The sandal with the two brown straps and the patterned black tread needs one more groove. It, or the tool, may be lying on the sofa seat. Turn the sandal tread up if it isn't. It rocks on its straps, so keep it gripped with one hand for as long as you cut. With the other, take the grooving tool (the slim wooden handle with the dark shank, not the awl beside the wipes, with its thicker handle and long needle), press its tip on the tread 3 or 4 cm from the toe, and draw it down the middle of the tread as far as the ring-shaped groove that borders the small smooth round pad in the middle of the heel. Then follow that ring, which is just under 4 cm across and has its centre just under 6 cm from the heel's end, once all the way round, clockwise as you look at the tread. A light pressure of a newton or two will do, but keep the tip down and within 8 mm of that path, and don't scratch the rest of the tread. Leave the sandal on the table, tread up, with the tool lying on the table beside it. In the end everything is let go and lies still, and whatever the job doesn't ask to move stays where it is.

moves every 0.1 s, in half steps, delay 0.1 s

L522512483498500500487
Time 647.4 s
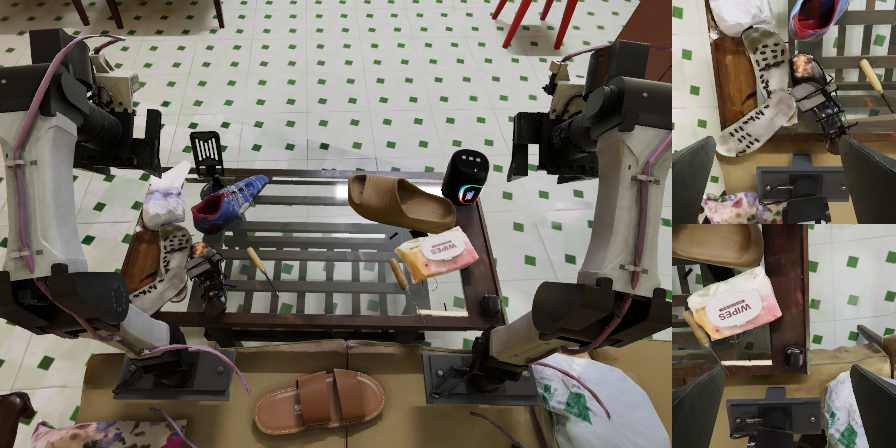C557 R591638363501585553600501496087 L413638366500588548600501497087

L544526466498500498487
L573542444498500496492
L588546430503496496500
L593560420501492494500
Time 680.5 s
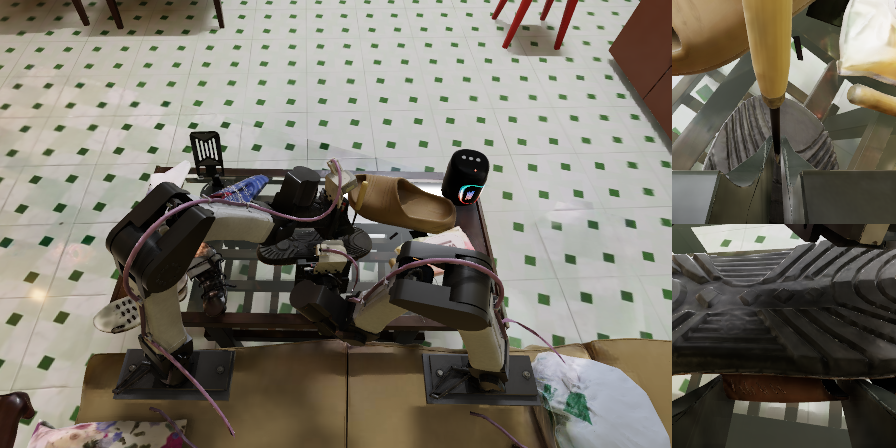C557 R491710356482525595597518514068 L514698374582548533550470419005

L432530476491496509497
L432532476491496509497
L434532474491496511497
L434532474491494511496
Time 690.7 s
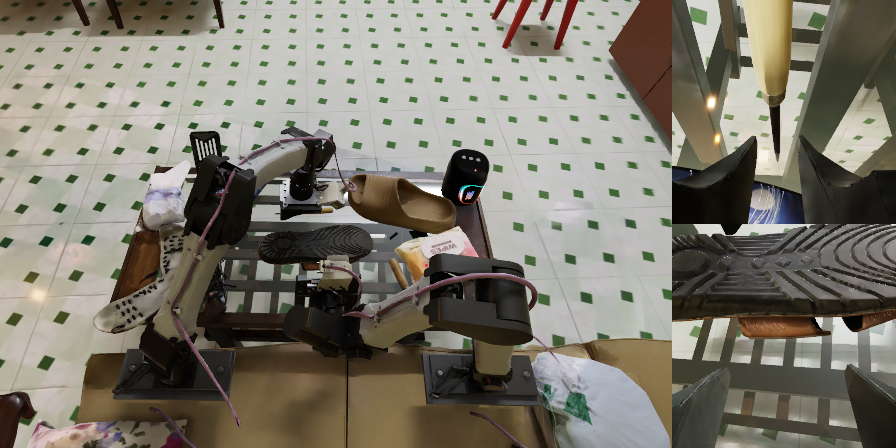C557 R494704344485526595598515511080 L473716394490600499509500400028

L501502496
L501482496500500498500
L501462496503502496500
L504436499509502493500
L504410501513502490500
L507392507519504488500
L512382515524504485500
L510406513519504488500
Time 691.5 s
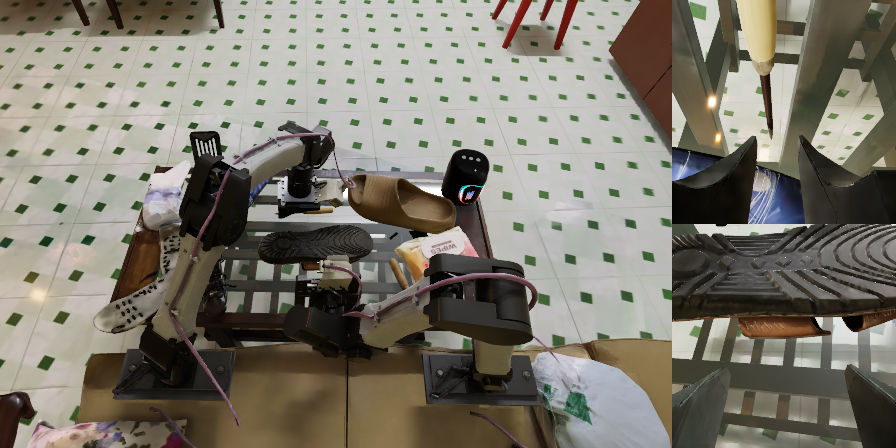C557 R494704344485526595598515511080 L473708393492600502508503400028

L507434507513502492500
L505454507509502493500
L507458509511502493500
L507458509511502493500
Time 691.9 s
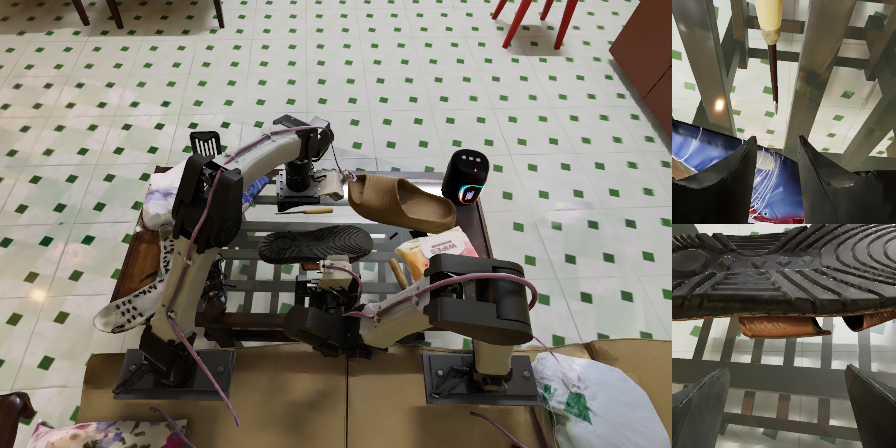C557 R494704344485526595598515512080 L473705393493600503508504400028

L505458507509502495500
L505462505507500495500
L505470507507500495500
L505482507505500495500
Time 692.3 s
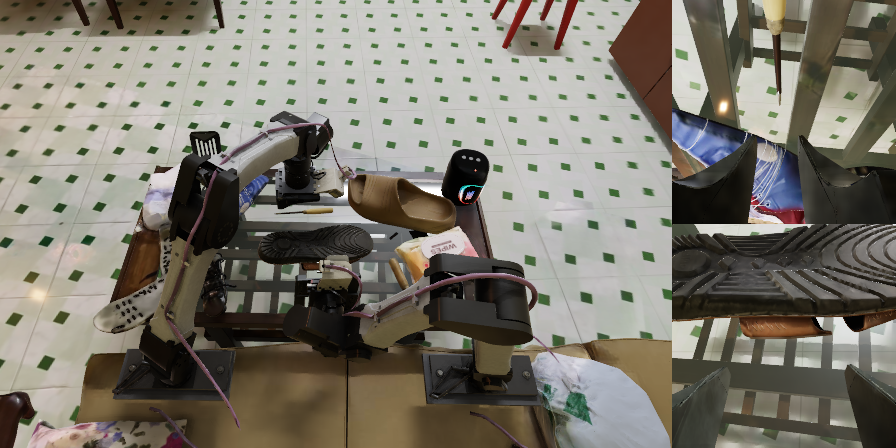C557 R494704344485526595598515512080 L473701393495600506507507400028

L505490505
L502496504
hold
hold
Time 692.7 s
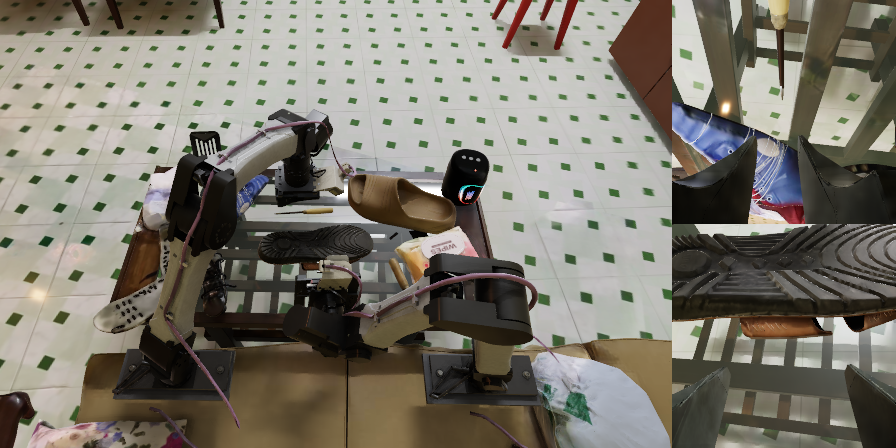C557 R494704344485526595598515512080 L473700393495600507507507401028

hold
hold
hold
hold
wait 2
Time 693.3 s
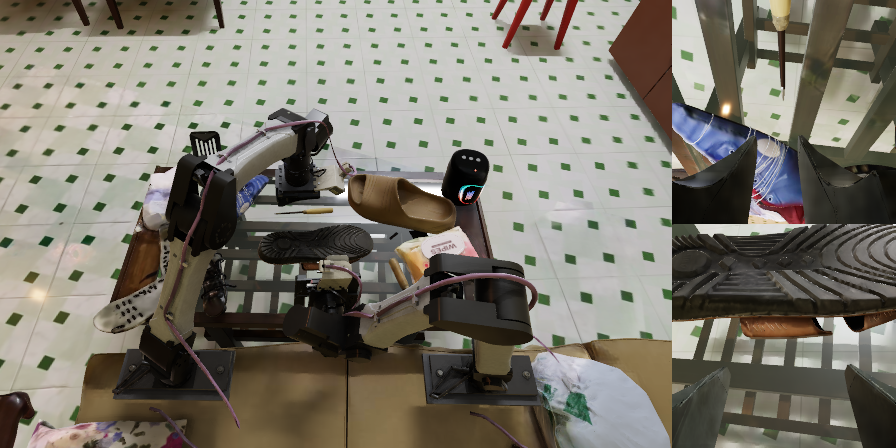C557 R494704344485526595598515512080 L474700394496600507507508401028

hold
hold
hold
hold
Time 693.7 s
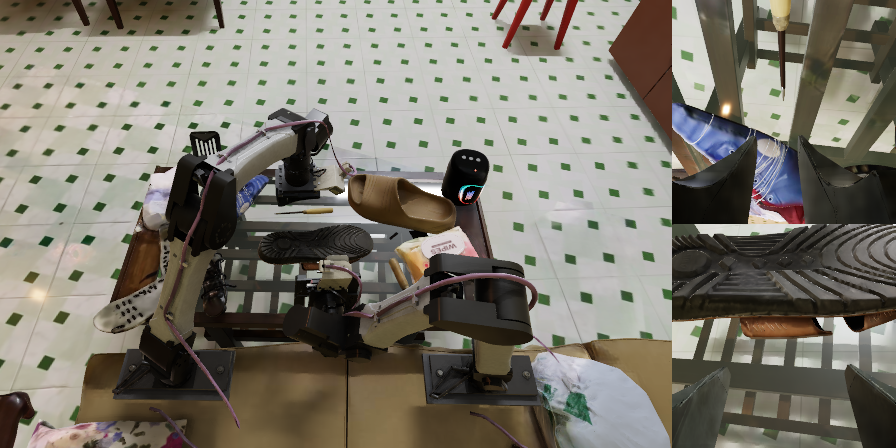C557 R494704344485526595598515512080 L474700394496600507507508401028

hold
hold
hold
hold
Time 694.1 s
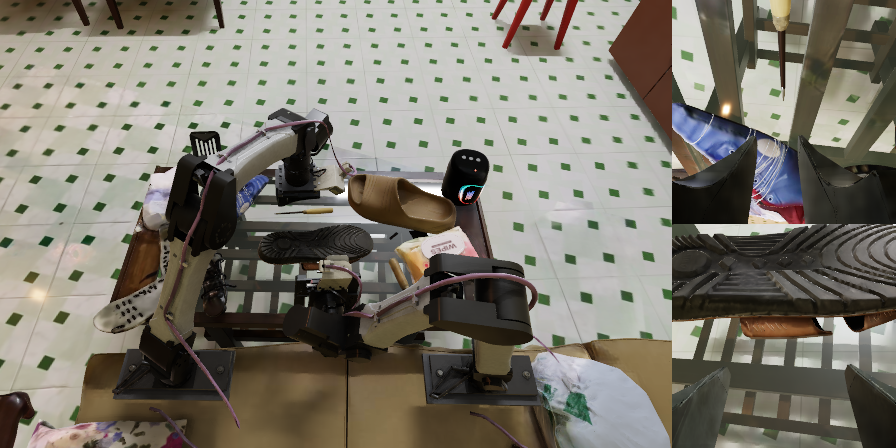C557 R494704344485526595598515512080 L474700394496600507507508401028

hold
hold
hold
hold
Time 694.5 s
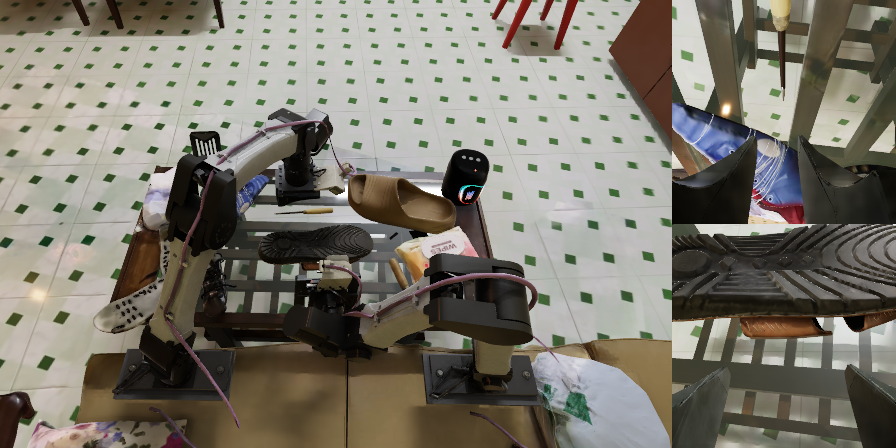C557 R494704344485526595598515512080 L474700394496600507507508401028

done
